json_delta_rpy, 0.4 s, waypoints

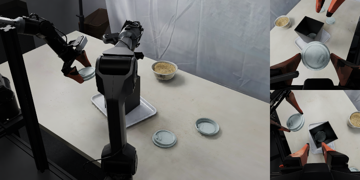R 290 -39 215, 14 43 -89, 92 -39 -5, 42. L 244 100 176, 32 -50 -80, -87 -48 -5, 90. Camera -454 -725 834, 63 52 -57, 63 -78 -1

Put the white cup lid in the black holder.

{"right": {"position": {"x": -13.5, "y": -3.7, "z": 12.7}, "rotation": {"roll": 5.5, "pitch": 6.8, "yaw": -10.9}}, "left": {"position": {"x": -6.8, "y": -54.0, "z": 46.6}, "rotation": {"roll": -3.2, "pitch": -4.2, "yaw": -12.2}, "grip": 0.87}}
